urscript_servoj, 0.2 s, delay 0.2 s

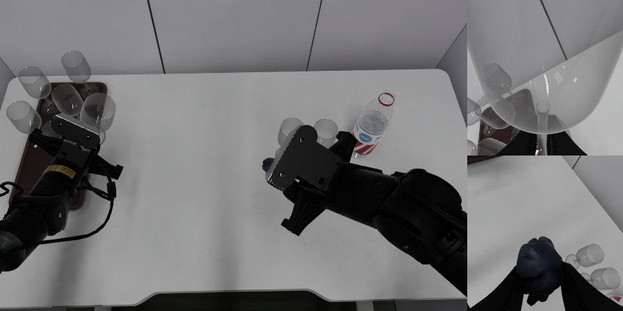R joints 47 71 -75 -7 57 -12, 243 -74 351, 54 43 -73, 79 -55 26, 27. L joints -6 79 -35 -2 -16 30, 394 274 214, 90 -7 -42, -27 -86 -43, 7. Camera -4 1 866, 47 0 -88, 0 -100 0
servoj([0.8175, 1.2408, -1.3066, -0.1300, 0.9948, -0.2102]) # right
rq_move(185) # right
servoj([-0.0984, 1.3738, -0.6086, -0.0426, -0.2741, 0.5301]) # left
rq_move(238) # left

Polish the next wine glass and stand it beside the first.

servoj([0.7966, 1.3210, -1.2219, -0.1339, 0.8274, -0.2035]) # right
rq_move(255) # right
servoj([-0.4088, 1.5378, -0.7070, -0.0632, -0.3806, 0.8686]) # left
rq_move(255) # left
